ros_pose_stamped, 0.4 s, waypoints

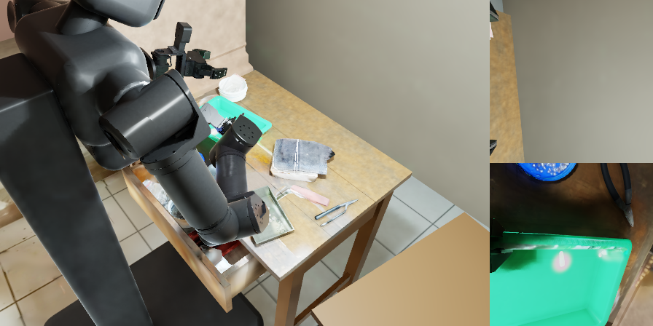R 366 80 28, 21 60 -77, 92 15 37, 4. L 466 220 228, 96 -15 -25, -16 -99 0, 107. Camera -188 -701 920, 44 54 -72, 77 -63 0
right_pose: {position: {x: 0.3663, y: 0.0797, z: 0.0284}, orientation: {x: -0.566, y: -0.751, z: -0.322, w: 0.105}}
right_gripper: {position: 0.0037}
left_pose: {position: {x: 0.4661, y: 0.2202, z: 0.2280}, orientation: {x: 0.788, y: -0.062, z: 0.611, w: 0.050}}
left_gripper: {position: 0.1074}

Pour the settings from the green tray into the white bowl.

right_pose: {position: {x: 0.3658, y: 0.0803, z: 0.0246}, orientation: {x: -0.564, y: -0.753, z: -0.322, w: 0.105}}
right_gripper: {position: 0.0000}
